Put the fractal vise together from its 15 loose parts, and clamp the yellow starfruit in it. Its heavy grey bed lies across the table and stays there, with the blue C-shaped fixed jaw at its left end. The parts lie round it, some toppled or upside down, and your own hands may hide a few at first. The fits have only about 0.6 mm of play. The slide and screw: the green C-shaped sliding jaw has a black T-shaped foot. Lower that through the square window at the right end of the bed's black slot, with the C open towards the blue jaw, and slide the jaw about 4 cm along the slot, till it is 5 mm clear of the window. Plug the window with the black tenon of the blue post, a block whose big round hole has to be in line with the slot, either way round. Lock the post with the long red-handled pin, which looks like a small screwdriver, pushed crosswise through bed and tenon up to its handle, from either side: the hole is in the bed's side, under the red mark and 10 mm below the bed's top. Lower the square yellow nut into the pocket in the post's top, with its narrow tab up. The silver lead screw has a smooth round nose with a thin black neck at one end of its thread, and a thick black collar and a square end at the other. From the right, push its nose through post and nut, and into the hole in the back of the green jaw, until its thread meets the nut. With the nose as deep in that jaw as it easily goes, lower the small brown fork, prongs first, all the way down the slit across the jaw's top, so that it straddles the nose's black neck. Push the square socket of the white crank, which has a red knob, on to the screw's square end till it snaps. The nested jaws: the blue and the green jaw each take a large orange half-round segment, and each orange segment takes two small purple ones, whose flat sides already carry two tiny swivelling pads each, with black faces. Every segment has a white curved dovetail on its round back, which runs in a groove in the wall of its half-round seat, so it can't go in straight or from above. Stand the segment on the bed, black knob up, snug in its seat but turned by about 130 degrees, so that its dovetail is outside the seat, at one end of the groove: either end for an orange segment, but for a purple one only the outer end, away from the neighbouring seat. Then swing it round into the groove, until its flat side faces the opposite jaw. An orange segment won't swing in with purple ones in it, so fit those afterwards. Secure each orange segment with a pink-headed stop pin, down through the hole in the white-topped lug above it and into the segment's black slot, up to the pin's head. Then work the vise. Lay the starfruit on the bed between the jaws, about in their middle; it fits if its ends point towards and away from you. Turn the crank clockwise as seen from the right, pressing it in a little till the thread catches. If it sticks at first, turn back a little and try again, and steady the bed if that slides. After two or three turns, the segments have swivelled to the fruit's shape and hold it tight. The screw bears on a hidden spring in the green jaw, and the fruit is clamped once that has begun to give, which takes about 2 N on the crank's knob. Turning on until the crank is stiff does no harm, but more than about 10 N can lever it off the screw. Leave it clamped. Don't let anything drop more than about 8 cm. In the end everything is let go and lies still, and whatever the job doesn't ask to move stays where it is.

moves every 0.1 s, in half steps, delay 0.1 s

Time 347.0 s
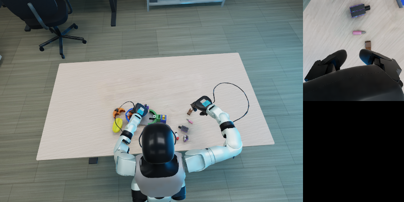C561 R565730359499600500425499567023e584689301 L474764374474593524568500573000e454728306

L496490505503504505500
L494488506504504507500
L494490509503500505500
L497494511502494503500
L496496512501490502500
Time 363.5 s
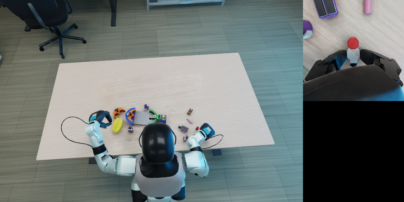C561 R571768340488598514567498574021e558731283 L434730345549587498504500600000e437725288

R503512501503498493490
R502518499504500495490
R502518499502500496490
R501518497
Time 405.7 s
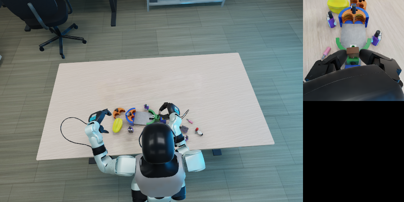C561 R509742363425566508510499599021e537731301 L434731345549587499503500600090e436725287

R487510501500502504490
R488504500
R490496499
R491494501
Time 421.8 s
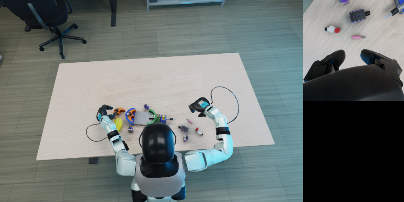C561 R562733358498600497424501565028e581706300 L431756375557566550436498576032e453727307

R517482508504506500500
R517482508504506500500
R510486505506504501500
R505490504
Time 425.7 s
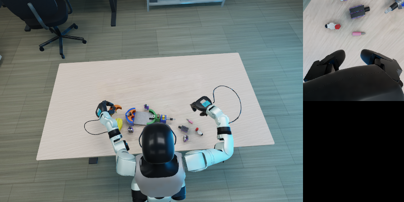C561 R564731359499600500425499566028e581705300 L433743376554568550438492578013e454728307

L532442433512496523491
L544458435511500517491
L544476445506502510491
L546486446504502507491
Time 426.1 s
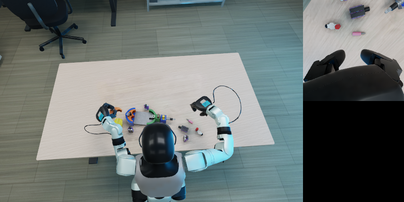C561 R564731359499600500425499566028e581705300 L439733365545571554439480577013e456733298

L551496445501502502491
L547502447502502499491
L546504448500502496491
L550512443497504495491e522512449
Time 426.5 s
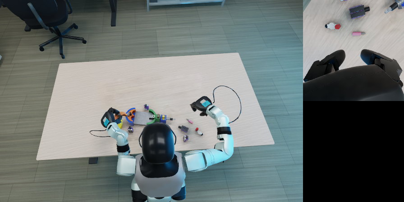C561 R564731359499600500425499566028e581705300 L447732356546570554441479578013e460736291

L554516439496504493491
L536510456
L536514459497500492491
L538522451495500491491
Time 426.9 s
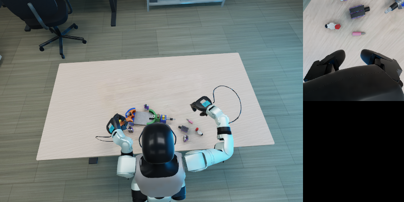C561 R564731359499600500425499566028e581705300 L456734348551569551443482580013e464738282

Re500500500 L529520459493500493491e521500454
L530514461497500495491
L516510473
Re500500500 L509510480e507498477
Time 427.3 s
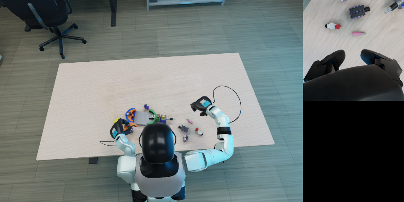C561 R564731359498600500425499566028e581705300 L462737341555568548444487582013e467738276

Re500500500 L499502494e489500493
L515522474494500494491
Re500500500 L515522474493500493491e507494465
Re500500500 L510514482496498493491e500496477
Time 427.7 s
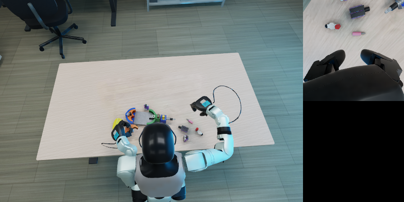C561 R564731359498600500425499566028e581705300 L463739339556568547444489582013e467737272

Re500500500 L500502496e487498494
L515520474497498495491
Re500500500 L515522474496498493491e507492465
Re500500500 L513514483e500494477
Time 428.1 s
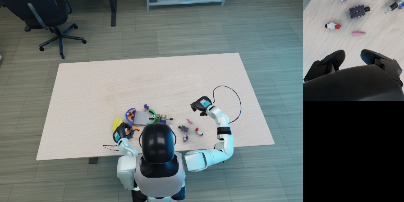C561 R564731359498600500425499566028e581705300 L465741336557568546444491583013e467736269

L515516479497500495491
Re500500500 L511518477495498496491e503490470
Re500500500 L508512483e499492479
L508522486500498496491
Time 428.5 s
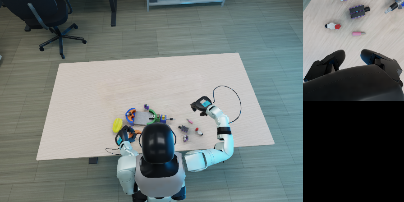C561 R564731359498600500425499566028e581705300 L468744333560567544445494583013e467735264

Re500500500 L505522485497496495491e501490476
Re500500500 L504518488e496492482
L503522486496498498491
Re500500500 L505522485e502490477
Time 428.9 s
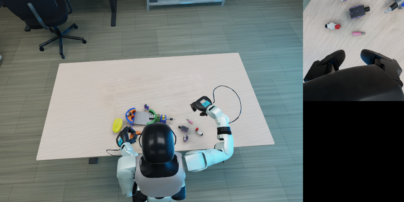C561 R564731359498600500425499566028e581705300 L469746332561566544445494584013e466734261

L507528481495498496491
Re500500500 L504518488e503492482
L507522484
L506526482496498498491
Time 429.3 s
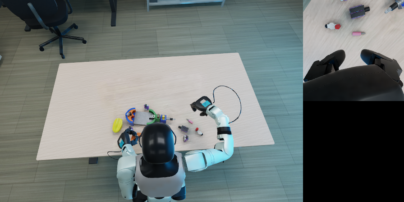C561 R564731359498600500425499566028e581705300 L471749331562565543446496584013e466733259

Re500500500 L505520485e505490481
L503516489
L498514489498496497491
Re500500500 L498514489e503494489
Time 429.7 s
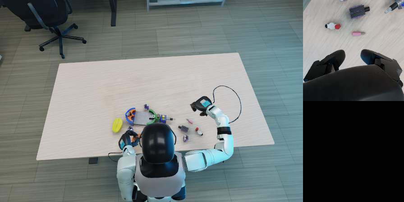C561 R564731359498600500425499566028e581705300 L472751329563565543446497584013e466732257

L498516489496496498491
L498518489
L499522487
Re500500500 L498518489e505494490
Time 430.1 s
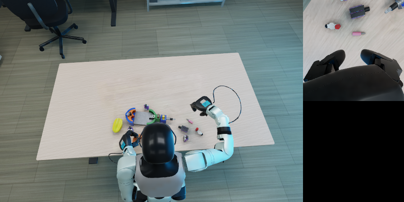C561 R564731359498600500425499566028e581705300 L472753329564564543446497584013e466732256

L498516489
L498516489
L496512490
L496510490
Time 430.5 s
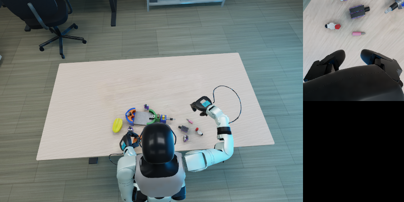C561 R564731359498600500425499566028e581705300 L473755329564564543446497584013e466731255

L495506491
L496506490
L496506490496496498491
L496506490
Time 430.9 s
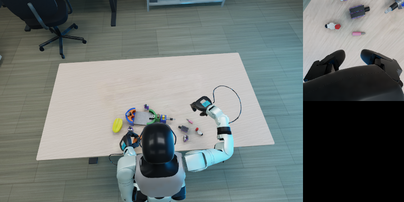C561 R564731359498600500425499566028e581705300 L473756329564564543446498584013e466731255

L496504493
L498502497
hold
hold
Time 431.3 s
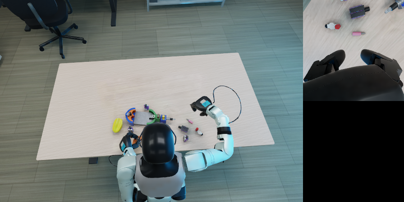C561 R564731359498600500425499566028e581705300 L472756328564564543445499584013e467731254

hold
L499504498
L500506500498498501491
L500512500496498500491
L500516500493498500491
L497516499494498501491
L498516501
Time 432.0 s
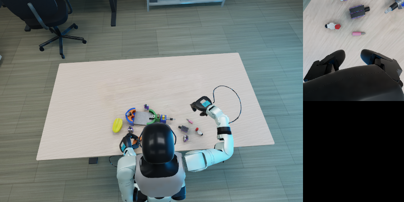C561 R564731359498600500425499566028e581705300 L472758327563565542444501583013e467731255

Re500500500 L500512500e497502502
L499512503499500498491
L501508502
L501508502
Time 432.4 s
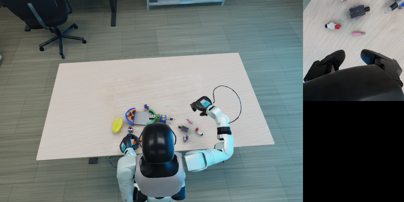C561 R564731359498600500425499566028e581705300 L472760327563566541443503582013e467731255

L500506500498500501517
L499504498498500501517
L499504498498500501513
L500502500498500501509
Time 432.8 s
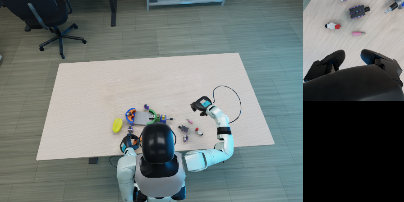C561 R564731359498600500425499566028e581705300 L472761327564565541444503582016e467731255

L500502500498500501507
L499504498498500501506
L500502500500500500506
L500500500500500500505
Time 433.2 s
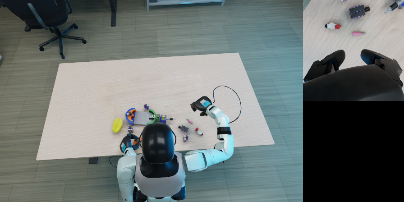C561 R564731359498600500425499566028e581705300 L472761327563566541443503582019e467731255

L500500500500500500505
L500500500500500500505
L498500501500500500505
L500500500500500500505
L496496498500500500505
L492492495500500500505
L484482489500502500505
L476476484500500500505
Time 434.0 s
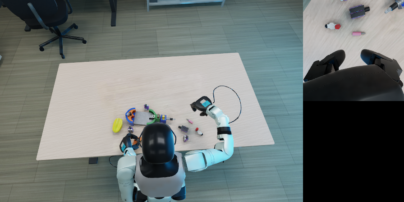C561 R564731359498600500425499566028e581705300 L471760327563566541444503583019e466731255

L477476486500500500505
L482480490500500500505
L490490495500500500505
L495496496500498500505
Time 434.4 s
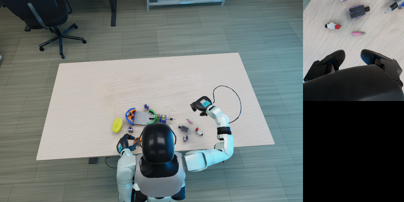C561 R564731359498600500425499566028e581705300 L468757325563566541444502583019e464729253

L499500498499498498505
L499500498499500498505
L499500498499500498505
L499500498500500500505
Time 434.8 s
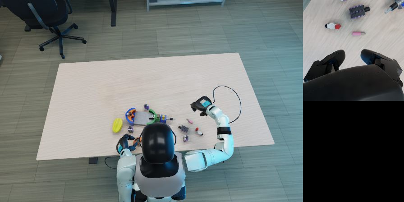C561 R564731359498600500425499566028e581705300 L468757325564566541444503583019e464729253

L497498499500500500505
L498498501500500500505
L498492501501504502505
L501488502502510503505
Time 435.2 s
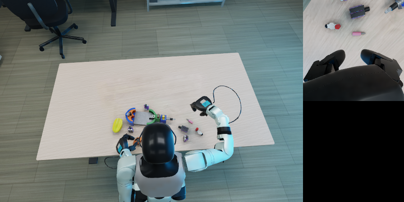C561 R564731359498600500425499566028e581705300 L468756324564566540444503583019e464729252

L501480502505522509505
L502476503509530511505
L503476505510536513513
L506480506510540513513
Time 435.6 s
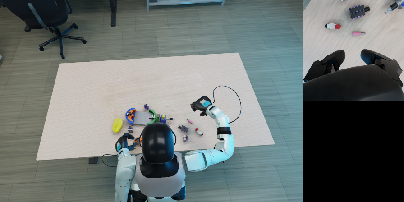C561 R564731359498600500425499566028e581705300 L468753324565568533456498590020e459728253

L505486504510542513511
L505488504510542513508
L503492505509540511507
L501492506509538511506
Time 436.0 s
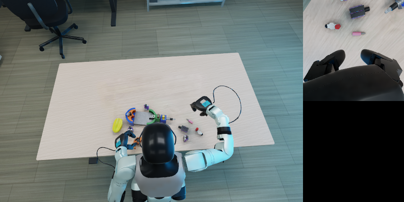C561 R564731359498600500425499566028e581705300 L469751325567572520480490598026e451726254

L500496504510538513506e472494515
L500496504510540513505e473494517
L500496504508540514505
L500496504508540514505
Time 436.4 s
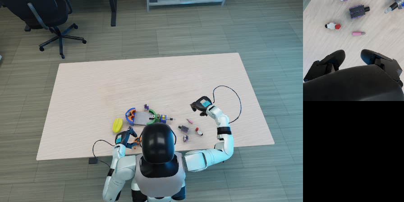C561 R564731359498600500425499566028e581705300 L470750326565576508505484599027e445725257

L500496504508540514505
L499498506510540513505
L499498506510540513505
L499498506510540513505
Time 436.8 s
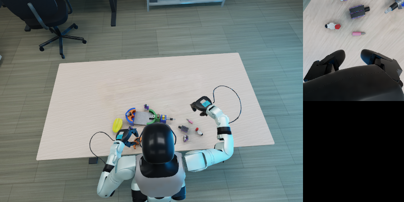C561 R564731359498600500425499566028e581705300 L471750326559581497532481593027e439723262

L499498506510540513505
L500498504510542513505
L499498506508542514505
L499498506508542514505
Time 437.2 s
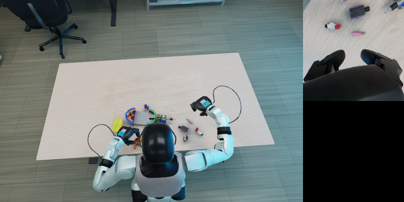C561 R564731359498600500425499566028e581705300 L471749327550586488556479580027e434721268

L499500506508540514505
L498500504509540511505
L497500507510540513505
L497500507509542515505
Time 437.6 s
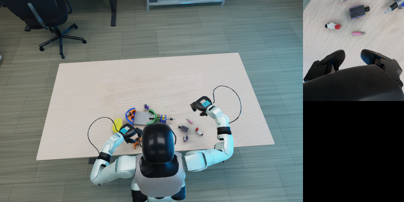C561 R564731359498600500425499566028e581705300 L473749327539590481576480562027e431719275

L497502507509542515505
L494502506509542515505
L494502506509540515505
L495502508509538515505
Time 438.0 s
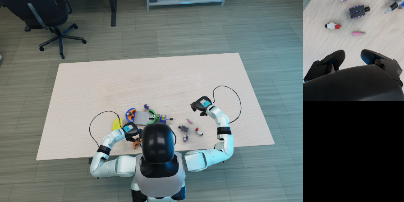C561 R564731359498600500425499566028e581705300 L474750328526594477591484538027e430718283

L495502508510536513505
L494502509510538513505
L495504510510538513505
L497502511510538513505
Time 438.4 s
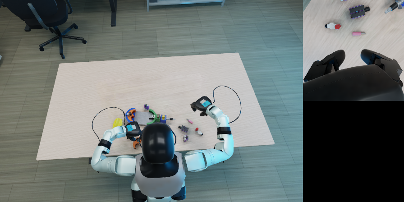C561 R564731359498600500425499566028e581705300 L474751328513597478599490513027e431717291

L498506508510536513505
L498506508510536513505
L497506511508526509505
L497504511506518506505
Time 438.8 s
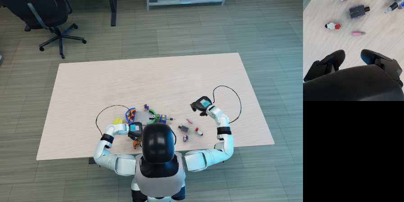C561 R564731359498600500425499566028e581705300 L474753328500598481599498489027e433717297

L497500511504506502505
L498494513504502500505
L498490513503498498505
L500488514505496497505
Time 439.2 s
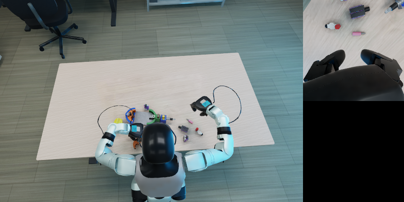C561 R564731359498600500425499566028e581705300 L474754327496598482598501482027e434717299

L501488516504496495505
L501488516504496495505
L500490512503496498505
L501494506502498499505
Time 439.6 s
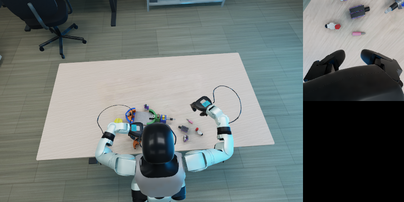C561 R564731359498600500425499566028e581705300 L474754328497598483598500482027e434717300

L502496503502500499505
L499498503500500500505
L498500501500500500505
L498500501500500500505
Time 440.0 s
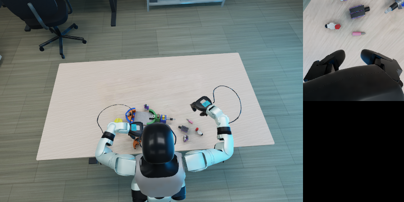C561 R564731359498600500425499566028e581705300 L474753329497599484599500483027e434717300

L500500500500500500505
L500500500500500500505
L499506498500500500505
L501512497500502500505
L500520496500502500505
L500524496501502502505
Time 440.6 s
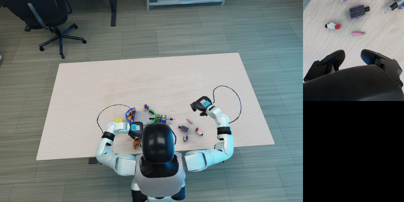C561 R564731359498600500425499566028e581705300 L474754329498599484598499483027e435717300

L497524495501502502505
L498518497501502502505
L498516497499502503505
L498518497498500501505
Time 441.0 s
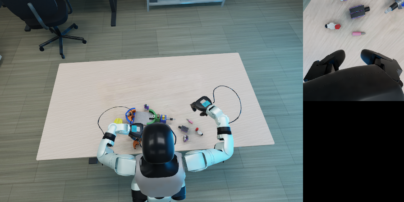C561 R564731359498600500425499566028e581705300 L474757329497599485598500482027e436719299

L498518497498500501505
L498516497500500500505e497496499
L498512497501500502505e494494499
L497508495499502503471
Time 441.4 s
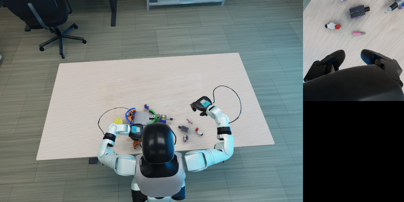C561 R564731359498600500425499566028e581705300 L474759328498599484598499482027e436720299

L501504497500502500471
L499504498499502503481
L500502500501500502491
L499502498499500503491
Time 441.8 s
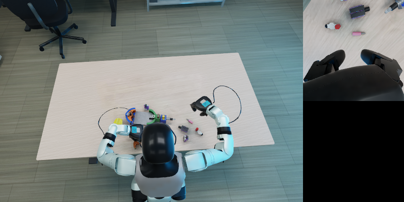C561 R564731359498600500425499566028e581705300 L474759328498599484598499481013e436719299

L499502498499500503491
hold
hold
hold
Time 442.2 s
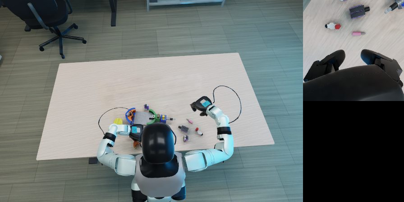C561 R564731359498600500425499566028e581705300 L474759328497599484598500481013e436719299

hold
L499494498
L499484498
L500460504500494500491
L506438510501488494491
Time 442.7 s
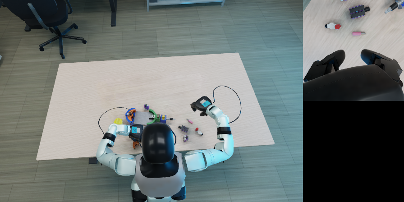C561 R564731359498600500425499566028e581705300 L473759328494598483598503481013e435718299

L514426522502476492491
L518426529502466492491
L520440532502460492491
L519450535503458493491
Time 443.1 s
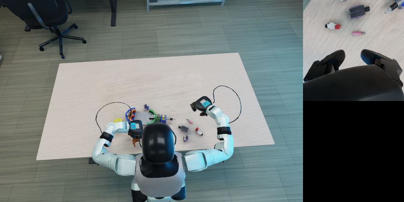C561 R564731359498600500425499566028e581705300 L474748331496598483600503496013e431714298

L514462538503456493491
L511468540504454495491
L511474540504452495491
L512476542504450495491
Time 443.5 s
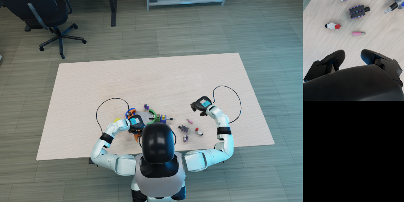C561 R564731359499600500425499566028e581705300 L476743336501598483598502521013e431713297

L512482542504452495491
L507486542506454499491
L505488542506454499491
L506488543507452500491
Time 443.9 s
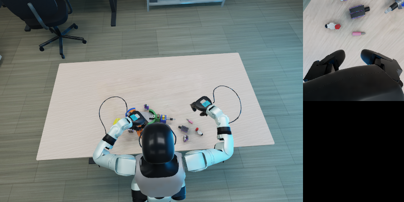C561 R564731359499600500425499566028e581705300 L478742342508598483588501547013e433716297

L504490545507452500491
L505492542507454500491
L503494543507454500491
L504494545507452500491
